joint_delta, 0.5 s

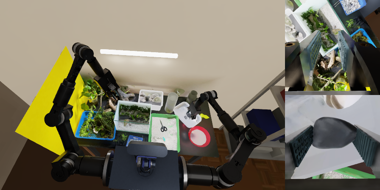R joints -6 48 -63 87 80 94, 544 -388 82, 8 2 -100, -95 -29 -8, 55. L joints -41 68 -45 56 -119 -91, 413 214 519, 0 -26 -97, -79 59 -16, 25. Camera -118 14 1315, 57 3 -82, 7 -100 1

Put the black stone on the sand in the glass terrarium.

R583521406529555472495 L502503497498503499501
